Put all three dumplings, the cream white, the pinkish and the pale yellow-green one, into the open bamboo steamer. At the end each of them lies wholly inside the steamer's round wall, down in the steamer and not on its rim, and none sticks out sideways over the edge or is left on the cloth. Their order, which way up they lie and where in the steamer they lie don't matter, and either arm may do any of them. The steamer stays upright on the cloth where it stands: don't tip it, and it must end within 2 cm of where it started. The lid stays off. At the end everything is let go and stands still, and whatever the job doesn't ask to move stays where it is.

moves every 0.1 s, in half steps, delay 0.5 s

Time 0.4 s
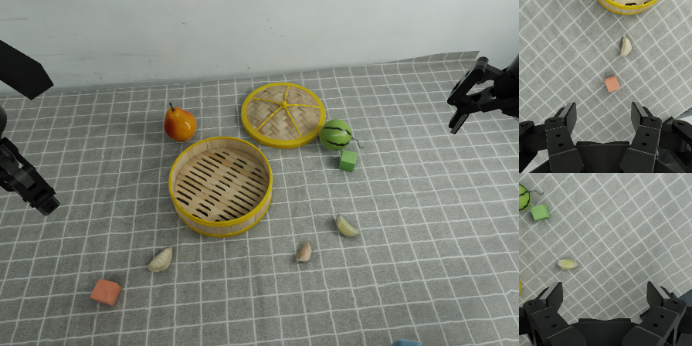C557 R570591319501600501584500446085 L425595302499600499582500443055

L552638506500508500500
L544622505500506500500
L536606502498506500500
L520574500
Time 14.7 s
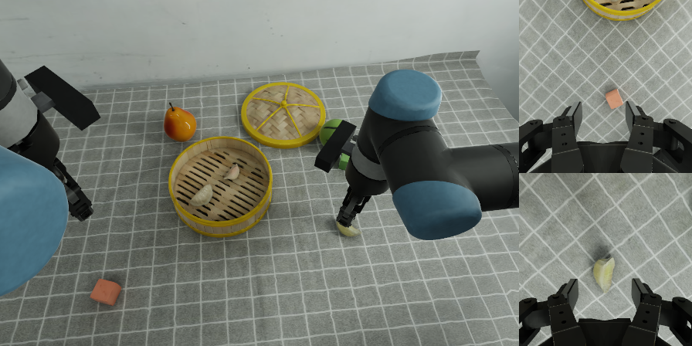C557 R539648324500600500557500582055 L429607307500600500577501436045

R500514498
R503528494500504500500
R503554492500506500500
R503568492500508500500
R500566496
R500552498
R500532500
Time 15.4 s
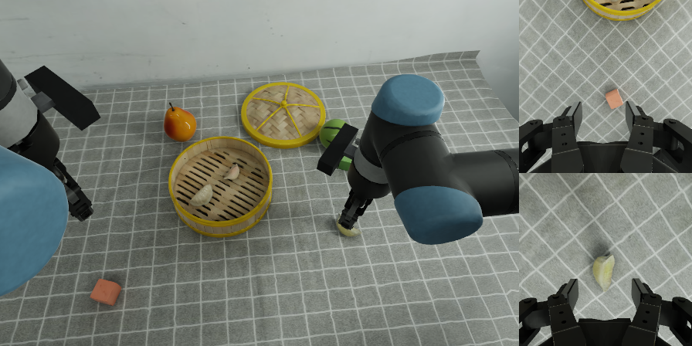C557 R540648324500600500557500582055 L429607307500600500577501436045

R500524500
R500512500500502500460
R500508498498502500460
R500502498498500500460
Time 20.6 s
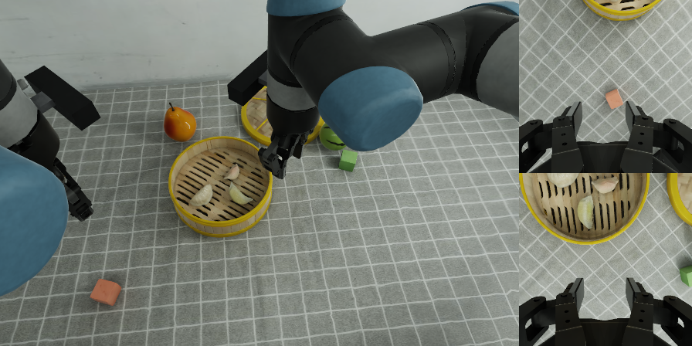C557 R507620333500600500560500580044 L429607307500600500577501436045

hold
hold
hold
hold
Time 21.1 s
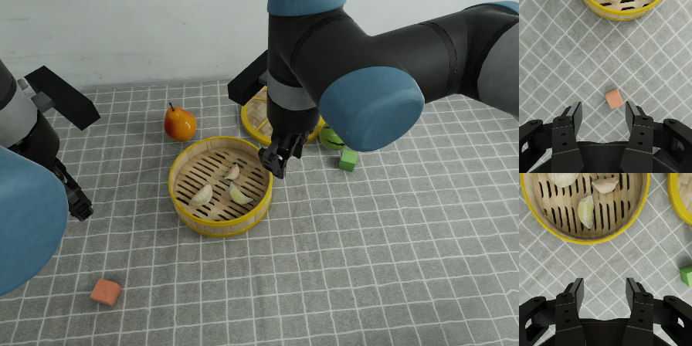C557 R507619332500600500560500580044 L429607307500600500577501436045

done
